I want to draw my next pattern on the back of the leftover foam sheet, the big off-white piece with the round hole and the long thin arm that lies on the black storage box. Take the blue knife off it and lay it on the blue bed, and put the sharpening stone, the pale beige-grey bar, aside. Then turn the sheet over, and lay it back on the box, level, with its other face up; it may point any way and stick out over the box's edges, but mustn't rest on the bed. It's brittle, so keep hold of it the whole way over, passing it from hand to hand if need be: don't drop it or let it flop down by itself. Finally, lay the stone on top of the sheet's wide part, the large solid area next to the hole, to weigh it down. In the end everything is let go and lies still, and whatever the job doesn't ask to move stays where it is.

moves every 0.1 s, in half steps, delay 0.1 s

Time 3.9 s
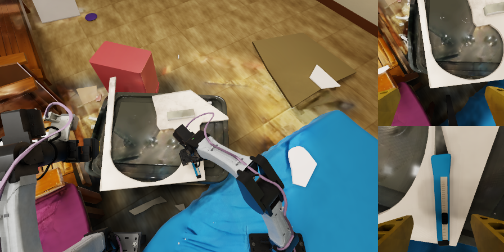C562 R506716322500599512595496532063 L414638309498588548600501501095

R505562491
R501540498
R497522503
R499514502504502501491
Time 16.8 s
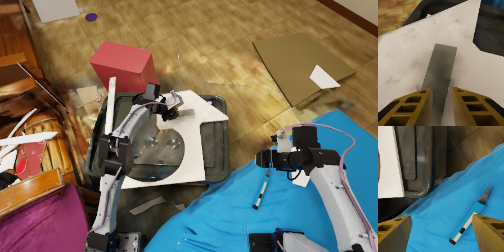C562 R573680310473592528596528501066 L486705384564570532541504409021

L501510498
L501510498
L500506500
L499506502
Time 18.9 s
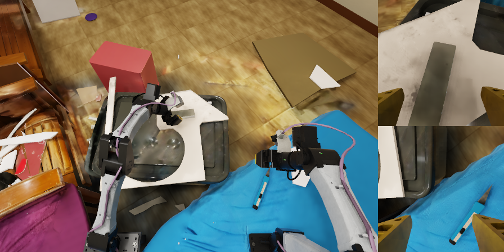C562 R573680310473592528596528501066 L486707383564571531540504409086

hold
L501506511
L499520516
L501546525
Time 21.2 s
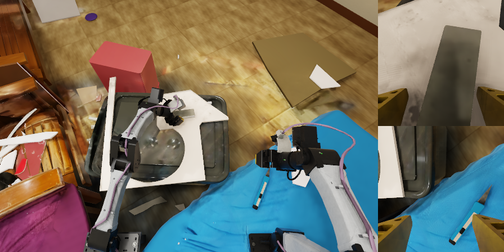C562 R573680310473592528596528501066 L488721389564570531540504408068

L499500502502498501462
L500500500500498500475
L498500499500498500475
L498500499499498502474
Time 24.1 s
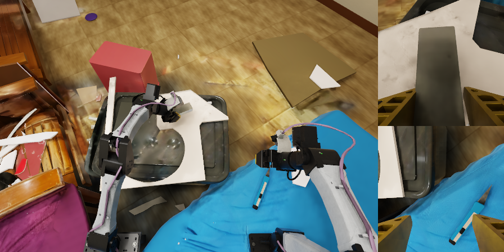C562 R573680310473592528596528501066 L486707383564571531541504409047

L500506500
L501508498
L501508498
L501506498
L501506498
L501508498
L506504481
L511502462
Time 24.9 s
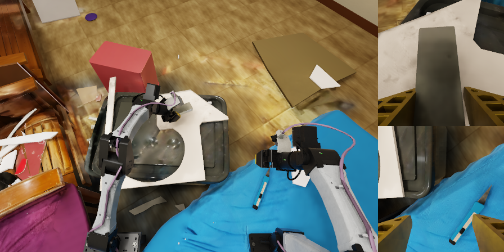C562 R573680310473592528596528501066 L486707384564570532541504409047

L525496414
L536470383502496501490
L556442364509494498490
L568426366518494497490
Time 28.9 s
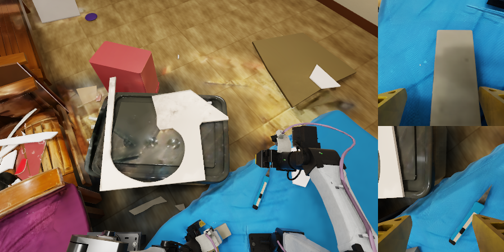C562 R574680310473592528596528501066 L521714247561569539551503414079

hold
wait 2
L499498498499500502506
L499494496498500501506
L502474492498500499513
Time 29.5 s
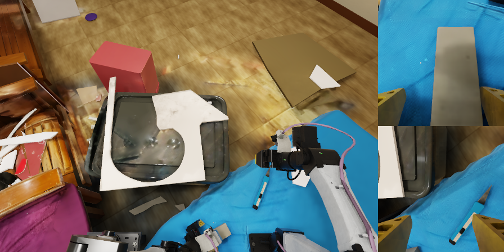C562 R574680310473592528596528501066 L520715247559571539551505414084

L508452488499500496510
L506416487498500493506
L507388492499500489500
L479384521496494493500
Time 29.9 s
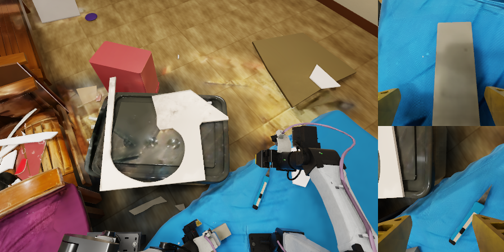C562 R574680310473592528596528501066 L518710246558572538550506414093

L451396548495488496500
L418436589488478505494
L399470621483472510494
L383502633479470517491
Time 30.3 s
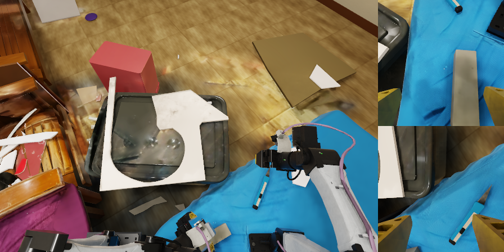C562 R574680310473592528596528501066 L509693259557570543561499421088

L382514628476474518494
L390508622475478514491
L397504618474480509494
L400502615476482505492
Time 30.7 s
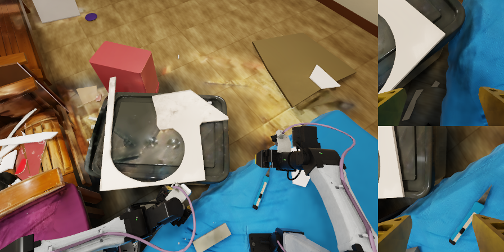C562 R574680310473592528596528501066 L487696284537580546579498439078

L407494615478484504494
L414486619481486501491
L414484623482486499494
L407486621484484499494
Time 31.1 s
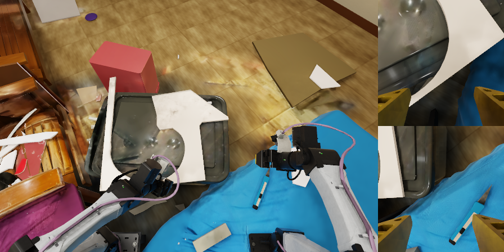C562 R574680310473592528596528501066 L467698304523588541590497457068

L403490620484484499500
L396492616485484500500
L390494616485482500500
L380496611487480501500
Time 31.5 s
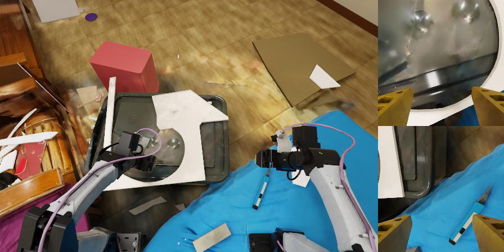C562 R574680310473592528596528501066 L447699324513593534596496474065

L375500610487478502500
L370504604487478502500
L365506600485476502500
L360510597484474504500
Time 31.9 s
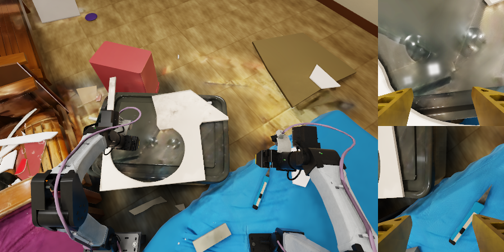C562 R574680310473592528596528501066 L425702342505596528600497491065

L357512592484474506500
L369522587484476506500
L379534580482478505500
L409546563485484502500
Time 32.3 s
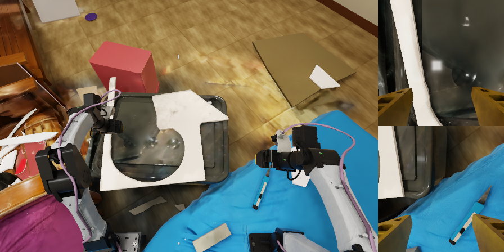C562 R574680310473592528596528501066 L404705358499597523600500505065

L434556550487488501500
L466548525490494497500
L482536520494496498500
L491516510
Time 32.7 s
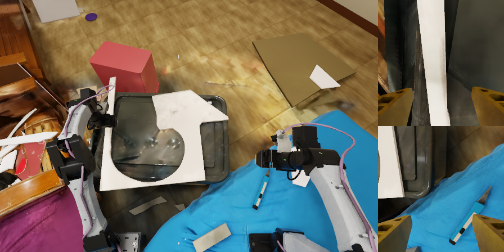C562 R574680310473592528596528501066 L394714366496599517599502510065

L493500508
L493494508
L493494508
L495494511
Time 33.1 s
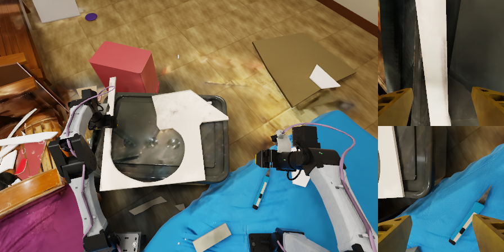C562 R574680310473592528596528501066 L394716366496599515599503510065

L495496509
L495498509
L497502503
L496504501
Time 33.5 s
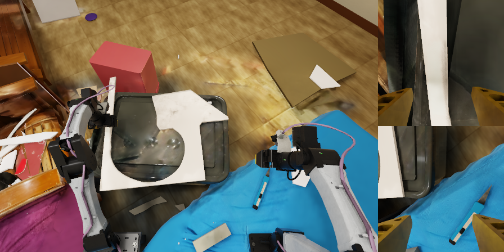C562 R574680310473592528596528501066 L394715367495599516599503511065

L496502499
hold
hold
hold
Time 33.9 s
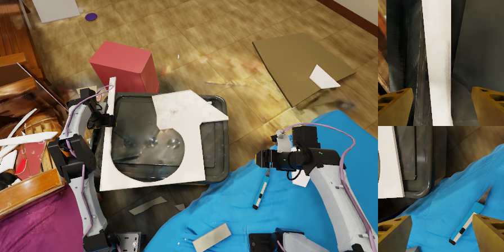C562 R574680310473592528596528501066 L393715367495599516599503511065

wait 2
L502510501
L500518500
L496536499501502498489
L493552496498502499489
L493558494498502499492
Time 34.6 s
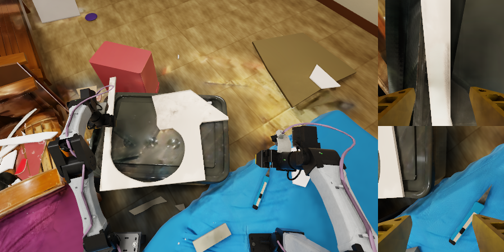C562 R574680310473592528596528501066 L393718368496598517599502512055

L493554496
L496538499
L497526503
L497518503
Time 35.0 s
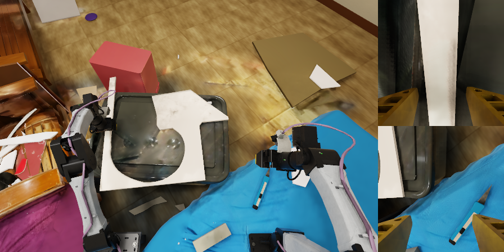C562 R574680310473592528596528501066 L392724367496599515599502512053

L498516499
L499514498
L499514496
L499512496
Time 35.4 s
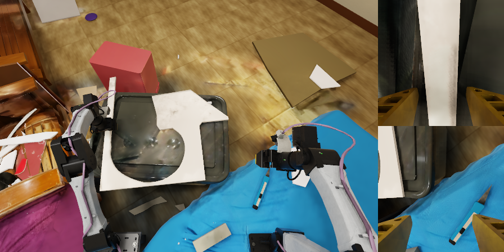C562 R574680310473592528596528501066 L392725368496598517599502512053

L499510496
L499510496
L501506496
L501504498
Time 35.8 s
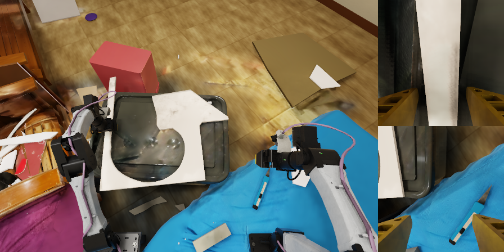C562 R574680310473592528596528501066 L392726367496599516599502511053

L500500500500500500460
L500500500500500500460
L501502498500500500474
L501500498500500500475
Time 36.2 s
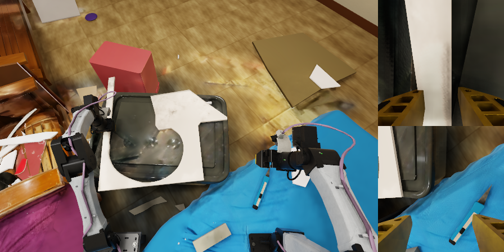C562 R574680310473592528596528501066 L392726367496599517599502511035

L501500498500500500475
L501500498500500500475
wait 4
L501496498499500498490
L501492498
L501478498501500490490
L501464498501500484490
L510446501503498474490
L526430505506498464490
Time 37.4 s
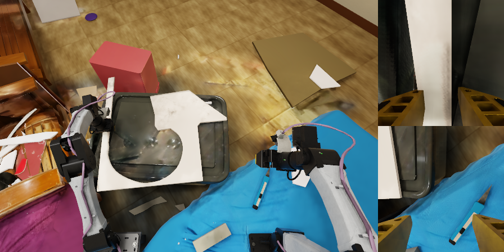C562 R574680310473592528596528501066 L390725366498599515599501511035

L551422511509498453490
L573418513510498445490
R485502510500498506500 L592418514511496439490
R470502518499498512500 L601420510511494432490
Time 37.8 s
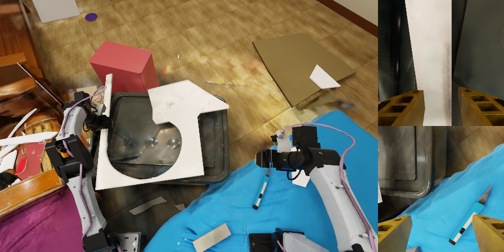C562 R574680310473592528596528501066 L393718368511598519598487512035

R431506543496496530500 L610420509510492428490
R396506564495494544500 L615410512513490427490
R369502585498492558500 L622402518516490423490
R356494594500494565500 L627394520516490421490
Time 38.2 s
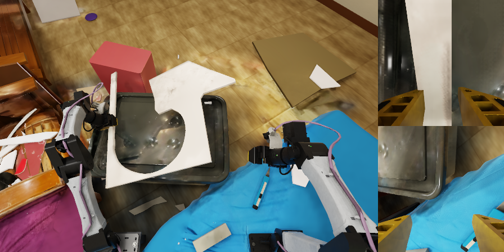C562 R562685316459589522591541502066 L405715367538590521590459516035

R353488599501496569500 L628380525522488423490
R350484600502496571500 L634366533529488423490
R348482600502494573500 L639358538532490424490
R348480600501494575500 L637356546537490423490
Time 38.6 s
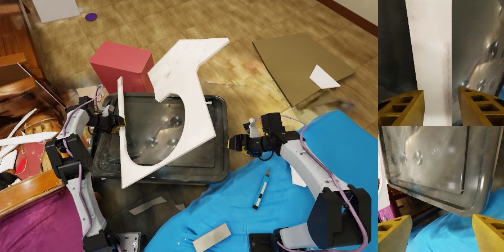C562 R540689329434573517575567500066 L420712366561575525572434523035

R348476602501492575500 L630360546539492424490
R348472602503492576500 L625364542538492426490
R350468600503492576500 L618362545541492429490
R351464598505490576500 L613360547544494434490
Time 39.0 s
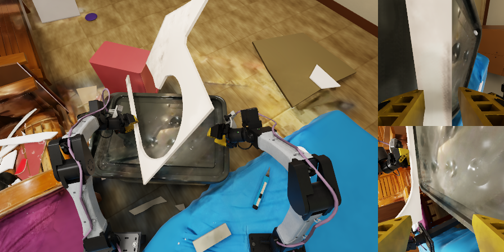C562 R518692343414549514549587497066 L438709368576553536547416526035

R354462593504490572500 L607356548547496437490
R359458586507490569500 L601350548550500442490
R365452571508492560500 L592350543549500447490
R371450556508492552500 L589356536549502452490
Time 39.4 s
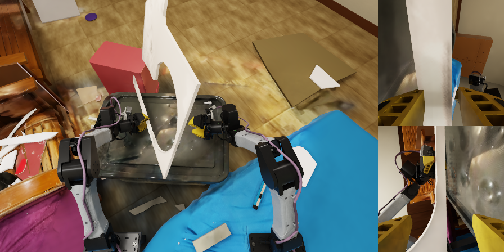C562 R498695355404525512524597495066 L450705371582534546525406524035

R387450538508494538500 L578374527545504461490
R401456526509496527500 L566400517539504467490
R430466517508500517500 L543422508529504477490
R452480515505504510500 L527434508525502484490
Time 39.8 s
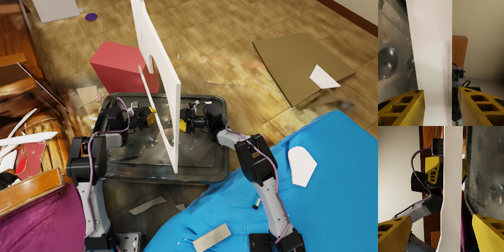C562 R479690360401507507507600497066 L461696375586513550508401512035

R478496512503506505500 L516440509521500492490
R490504512503506503500 L512446508520500495490
R499508512503506503500 L513452506520500497490
R499508512503504503500 L513456506518502497490
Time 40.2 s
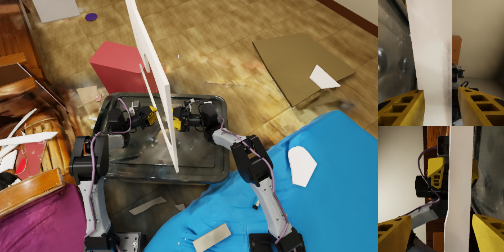C562 R475688361400505507505600497066 L462693375586508550503401510035

R499508510503504503500 L513456506517502499490
R497506510506504502500 L513458504517502499490
R498504508506502502500 L511462505516502501490
R498498506 L507466506515500500490
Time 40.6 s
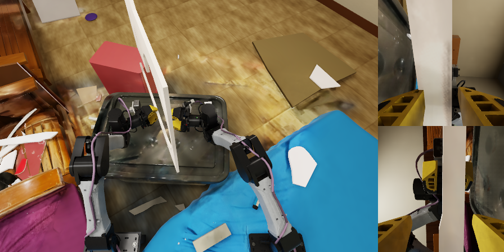C562 R475689362400505508505600497066 L463692375586506550502400508035

R499494504 L502470507511500499490
L498476506508498500490
L498482506
L499488502
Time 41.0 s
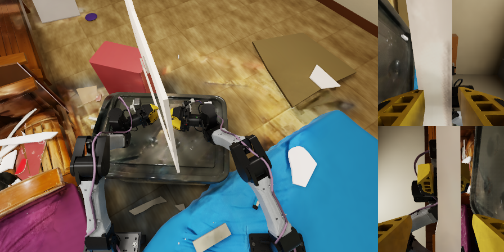C562 R474689362400504509504600499066 L464689375587503550502400503035

L499490502
L499490502
L499492502
L500492500
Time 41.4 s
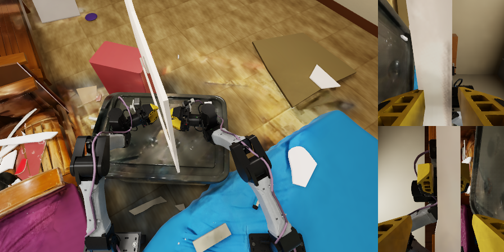C562 R474688362400504509504600499066 L464689376587503550502400503035

L500492500
L500494500
hold
hold
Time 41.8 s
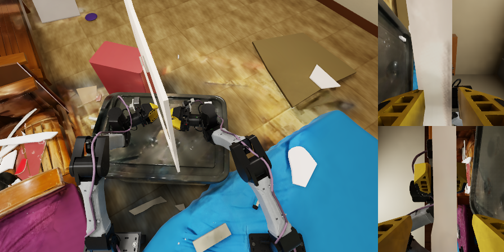C562 R474688362400504509504600500066 L464687376587503550502400502035

L500506500
L500504500
hold
hold
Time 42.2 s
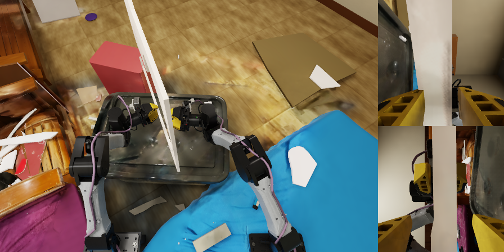C562 R474688362400504509504600500066 L464688376587503550502400502035

hold
R485502502
R467500505
R448500508
R434504506
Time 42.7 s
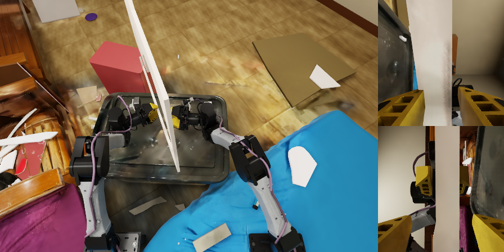C562 R472688364400503509503600501066 L464688376587503550502400502035

R446510501494502498500
R465514500493502496500
R487516502493504496494
R496512507494504498494
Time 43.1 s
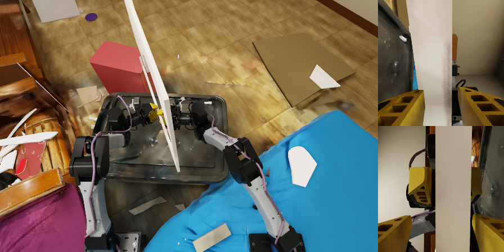C562 R464687363400503507503600501065 L464688376587503550502400502035

R500508506
R500506506
R499504504
R499502504
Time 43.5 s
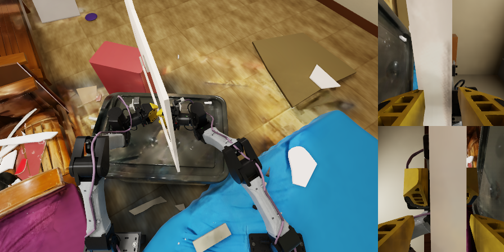C562 R463688363400504507504600500061 L464688376587503550502400502035

R499502502498502499491
R501502502498502499491
R500502500498500499495
hold
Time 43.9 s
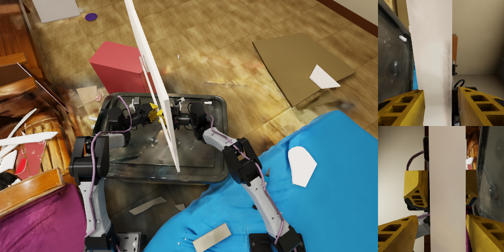C562 R463688363400504508504600500053 L464688376587503550502400502035

hold
hold
R500502500498500499460
R500500500500500500460
R500502500500500500478
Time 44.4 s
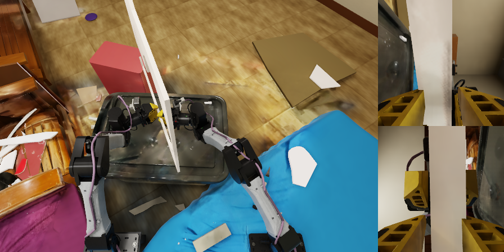C562 R463688364400504509504600499033 L464688376587503550502400502035

R500504500498500499480
R500502500498500499480
R500502500498500499480
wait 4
L501500498500500500522
L501500498500500500522
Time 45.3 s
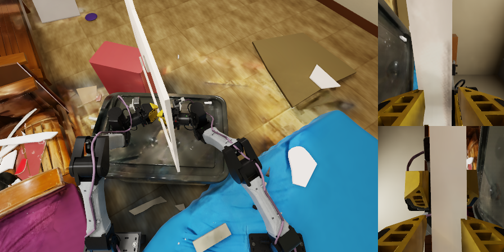C562 R463688364400504509504600499033 L464688376587503550502400502036

L500500500500500500519
R500490500 L500504500
R500490500 L500504500
R500490500 L500504500
R500490500 L500504500
R500490500 L490504493498500499508
R500490500 L477504487498500499508
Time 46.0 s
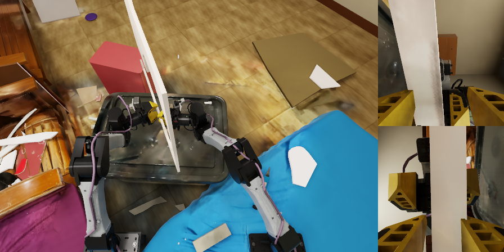C562 R463690364400505508505600497033 L464687376587503550502400501057

R500490500 L447504462498500499516
R501490498 L420506439496500499512
R500490500 L418504403502496507509
R500492500 L436494382511492513500
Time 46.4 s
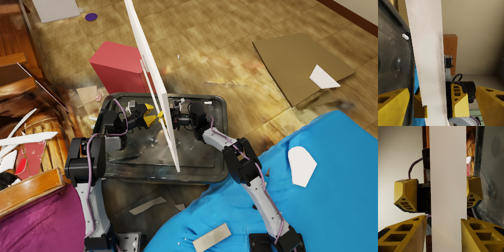C562 R463690364400505508505600496033 L454689369585504552502400504075

R500492500 L472492359527492531500
R501492498 L490490355539490547500
R500492500 L494498357548492566500
R500494500 L491510360546490578500
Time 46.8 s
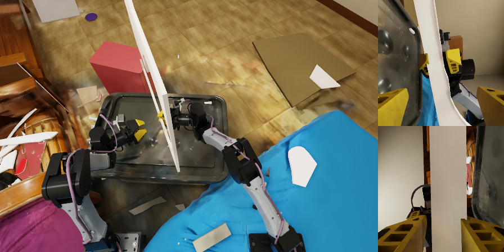C562 R463689364400505508504600497033 L452684345582510557519402489076

R500496500 L484526362541496589505
L481542357532500597505
R502498501 L486558354518510597505
R504498499 L491574343502516594500
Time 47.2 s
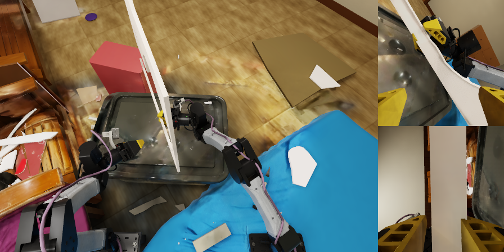C562 R463689364400504508504600498033 L450676326572525565558428463081

R508500500504502495490 L501588338481518580500
R513500499505502491490 L510598328464518567500
R520498502507504483490 L526600324452520551500
R527488506508506479490 L535596323444520542500
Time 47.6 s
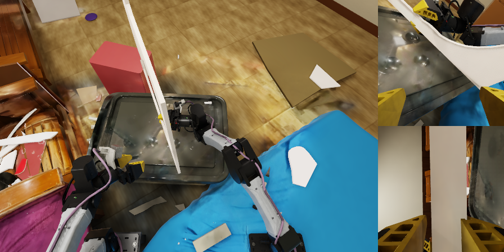C562 R464693363401507508507600499033 L451677308563544563577453456083

R535474510512508472490 L547594328442528542500
R538462511517510470490 L555590333442536544500
R541460510521510464490 L564584344450550552500
R542470506521508462490 L568568359461556557500
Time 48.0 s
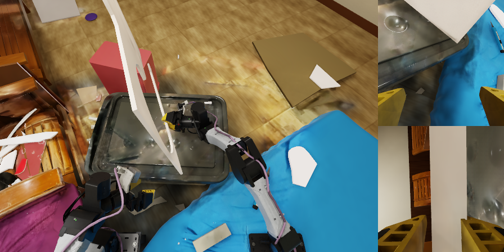C562 R469697364403521513521598501033 L463684284564565541574461445083

R544488505519508457490 L576548382481558559500
R549504502514510452490 L581542401494554557500
R554514499511510447490 L592538418508542552500
R557516498509512446490 L604530434519534543500
